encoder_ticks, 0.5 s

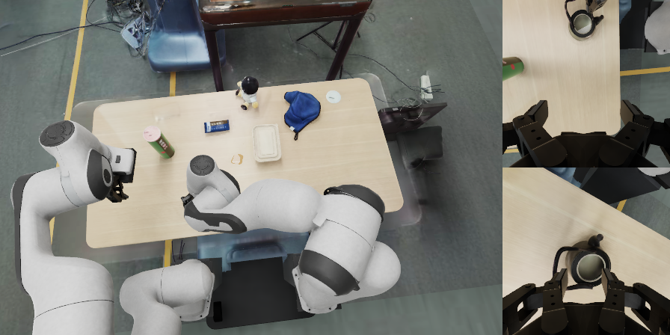R joints 15 10 39 -135 9 150 152, 293 201 142, -9 21 -97, -47 85 22, 42. L joints 8 -38 12 -144 9 103 61, 311 389 351, -6 0 -100, -100 2 6, 85. Camera 77 11 1175, 31 -2 -95, -5 -100 0
2222,2165,2490,508,2155,3751,3772,42,2137,1612,2189,413,2149,3217,2746,85

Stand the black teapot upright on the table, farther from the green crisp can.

2349,2244,2391,575,2126,3775,3875,42,2137,1612,2190,413,2149,3217,2746,85
